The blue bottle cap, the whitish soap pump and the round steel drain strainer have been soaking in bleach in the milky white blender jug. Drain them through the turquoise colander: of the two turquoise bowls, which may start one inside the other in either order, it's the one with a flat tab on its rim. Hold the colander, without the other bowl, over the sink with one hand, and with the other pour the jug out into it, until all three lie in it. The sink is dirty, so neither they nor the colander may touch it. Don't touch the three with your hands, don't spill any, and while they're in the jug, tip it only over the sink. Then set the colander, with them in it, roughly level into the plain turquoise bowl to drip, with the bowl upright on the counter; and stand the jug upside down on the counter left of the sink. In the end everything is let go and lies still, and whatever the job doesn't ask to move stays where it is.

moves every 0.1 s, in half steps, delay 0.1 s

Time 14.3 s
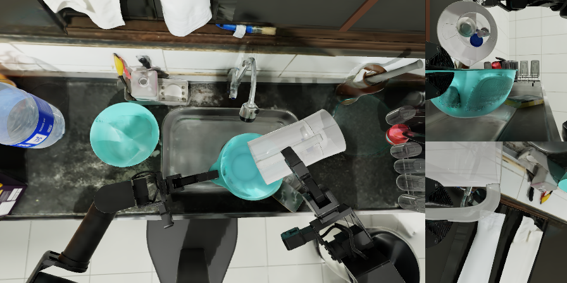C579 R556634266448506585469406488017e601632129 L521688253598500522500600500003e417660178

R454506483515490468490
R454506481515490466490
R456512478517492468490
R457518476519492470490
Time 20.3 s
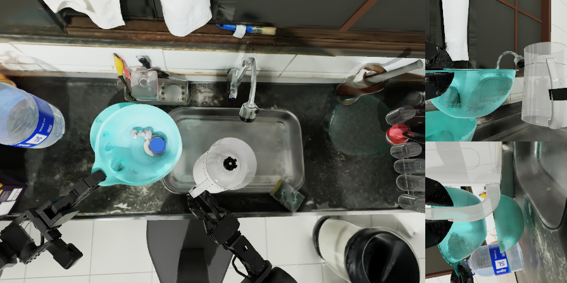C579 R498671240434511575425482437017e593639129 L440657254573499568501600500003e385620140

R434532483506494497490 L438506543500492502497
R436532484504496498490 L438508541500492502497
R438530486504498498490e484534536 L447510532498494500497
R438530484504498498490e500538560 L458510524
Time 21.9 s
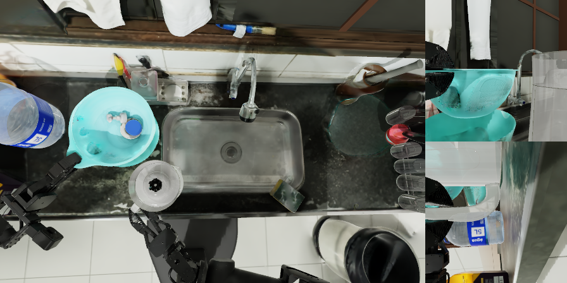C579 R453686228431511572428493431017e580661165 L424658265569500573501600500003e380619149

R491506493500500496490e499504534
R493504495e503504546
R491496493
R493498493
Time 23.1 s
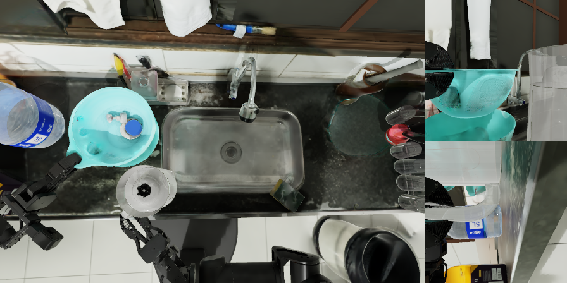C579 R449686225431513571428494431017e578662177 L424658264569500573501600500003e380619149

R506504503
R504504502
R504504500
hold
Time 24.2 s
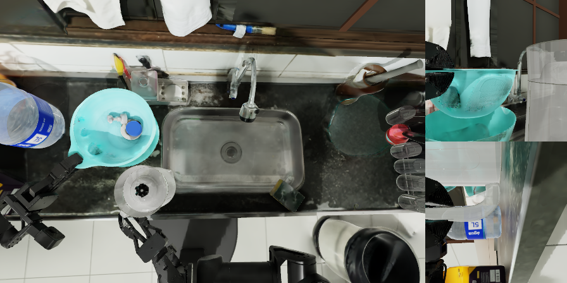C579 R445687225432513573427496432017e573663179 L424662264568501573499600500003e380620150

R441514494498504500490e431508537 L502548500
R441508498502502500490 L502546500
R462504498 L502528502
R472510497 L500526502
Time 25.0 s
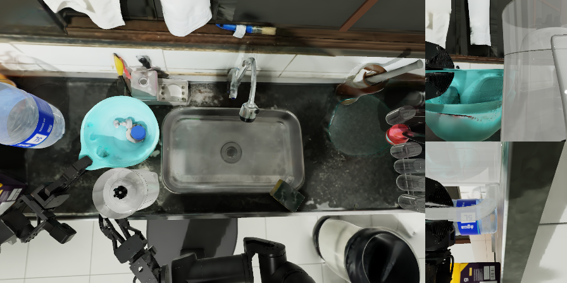C579 R431692225435513575424496435017e557665184 L424676264568501573500600499003e381625154

R490510499 L500516502
R492506499 L500512502
R492506499e489498513 L502510502
R494504499e489498515 L502508502
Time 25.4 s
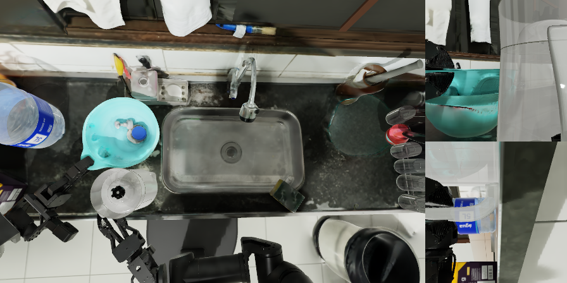C579 R430693225435514575424496435017e555664185 L424678264568501573500600499003e382627155

R494504501 L502508500
R496506500 L500510500
R498506498 L502508502
L502504502
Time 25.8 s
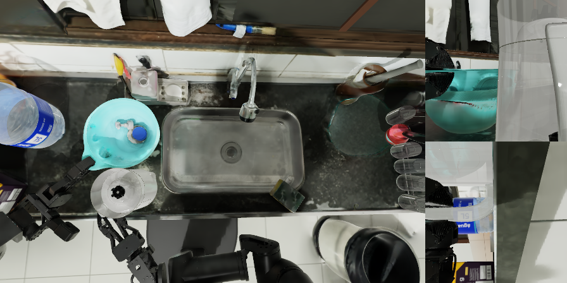C579 R429694225435513575424496435017e553664186 L424680264568501573500600499003e382628155

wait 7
R500502500
R500504500 L500502500
R500504500500500500517 L500502500500500500532
R502504500500500498517 L500502500500500500532
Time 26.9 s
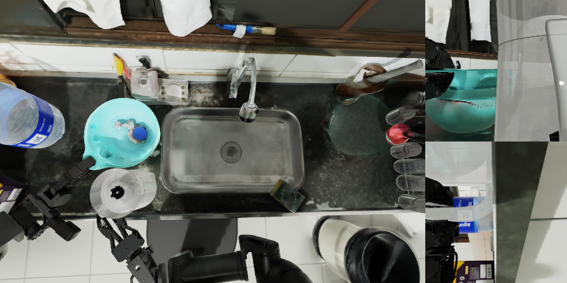C579 R429694225435513575424495435018e553664186 L424680264568500573500600500007e383628156

R502504500500500498516 L500502500500500500526
R502504502500502500507 L500502500500500500510
R502506502
R502506500
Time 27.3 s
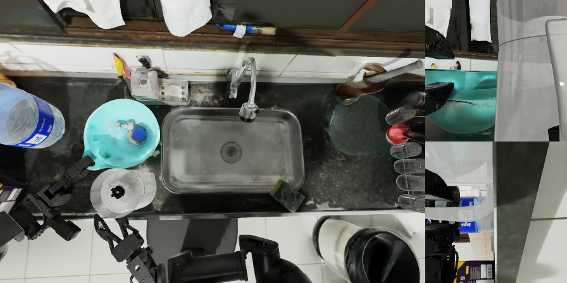C579 R429694225435513575424496435033e553664186 L424680264568500573500600500033e383629156

hold
hold
R507500493500496500500 L493500491
R514498484500492500500 L484500484
R523496473500488500500 L473502471
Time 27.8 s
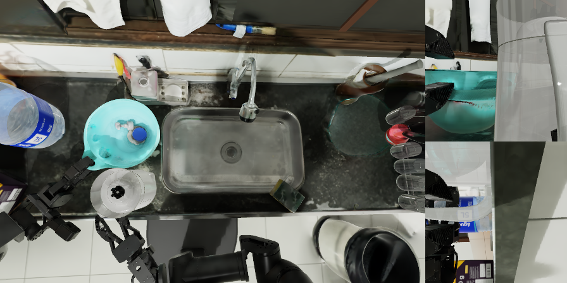C579 R430695223434513574426496433033e555664186 L423680263568499573500600500033e382628155

R525492469500486500500 L468500467
R520494478500490500500 L475502474
R516494482500492500500 L480502480
R514494482500490500500e522494522 L482500480
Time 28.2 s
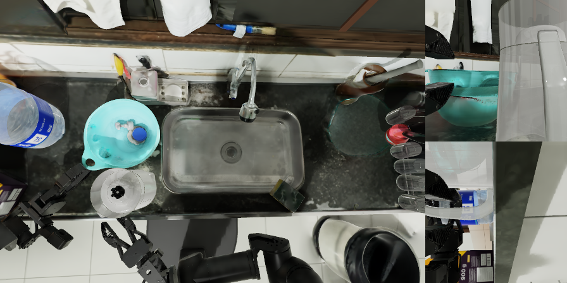C579 R434694218428514568431495428033e562664188 L418680258568499573500600500033e382625153

R514496482500492500500e522494522 L482502482
R511494489502494500500 L484500486
R509496489502494500500 L489500487
R507498493 L491500489
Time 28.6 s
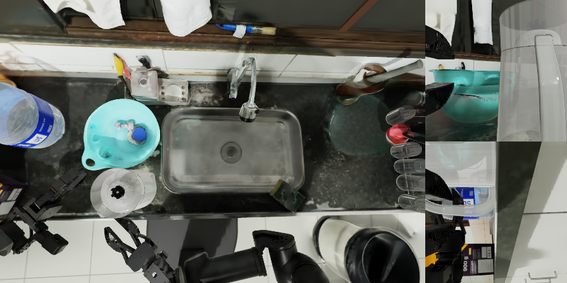C579 R437693215425514565434496425033e566663190 L416680255568500573500600500033e381624152

R507496493500496500500 L491500491
R505496493 L491500493
R506498495500496502500 L491500493
R505498493 L491500491
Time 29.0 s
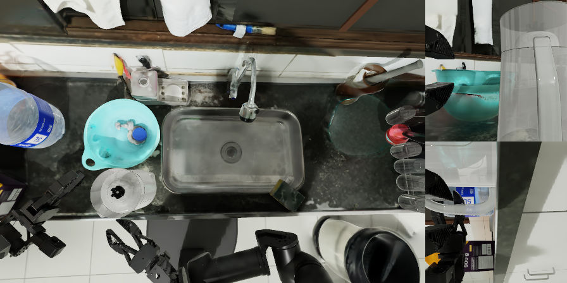C579 R438693213424514563436495423033e568663191 L414680253568500573500600500033e381623151

R506498495 L493500493
L498500496
Re499498512
Re499498512
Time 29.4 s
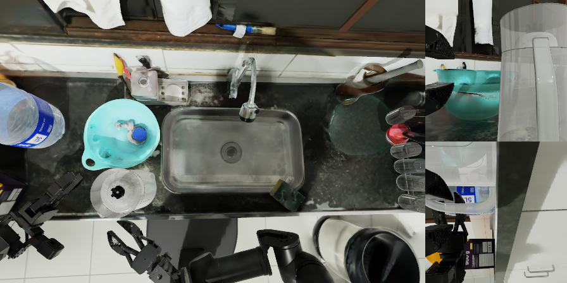C579 R439693212423514563436495423033e569663191 L413681252568500573500600500033e381622151

R496496502
hold
hold
hold
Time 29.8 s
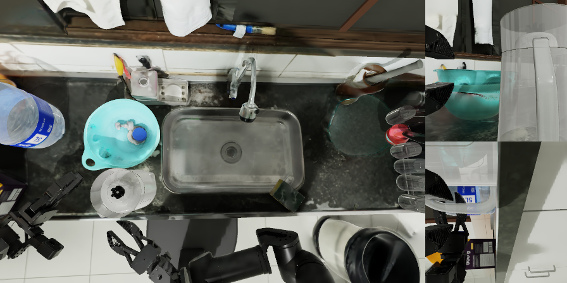C579 R439693213423513563436495423033e569662192 L413681252568500573500600500033e381622151

hold
hold
hold
hold
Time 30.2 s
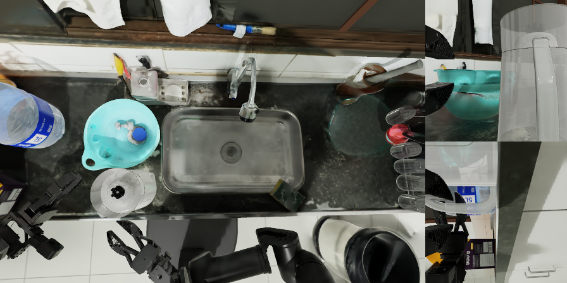C579 R439693213423513563436495423033e568662192 L413681252568500573500600500033e381622151

hold
hold
hold
hold
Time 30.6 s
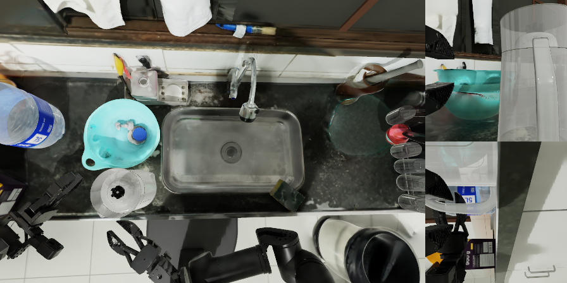C579 R439693213423513563436495423033e568662192 L413681252568500573500600500033e381622151

hold
hold
hold
hold
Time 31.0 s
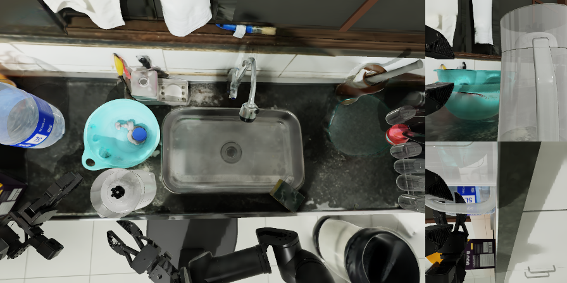C579 R439693213423513563436495423033e568662192 L413681252568500573500600500033e381622151

done
